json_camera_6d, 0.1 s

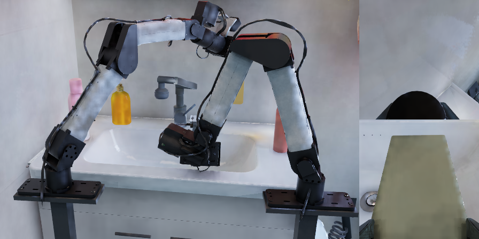R 65 96 1167, 12 4 99, 99 4 -12, 65. L 188 -227 1335, 71 18 69, 64 27 -72, 31. Camera 659, 0 -94 -35
{"right": {"position": [0.065, 0.096, 1.167], "rotation": [0.046, -0.998, 0.035, 0.992, 0.041, -0.122], "gripper": 0.065}, "left": {"position": [0.188, -0.227, 1.335], "rotation": [0.313, -0.947, -0.074, 0.635, 0.267, -0.724], "gripper": 0.031}}

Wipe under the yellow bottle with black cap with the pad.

{"right": {"position": [0.065, 0.096, 1.167], "rotation": [0.047, -0.998, 0.032, 0.992, 0.042, -0.122], "gripper": 0.025}, "left": {"position": [0.188, -0.220, 1.337], "rotation": [0.325, -0.944, -0.062, 0.636, 0.267, -0.724], "gripper": 0.000}}
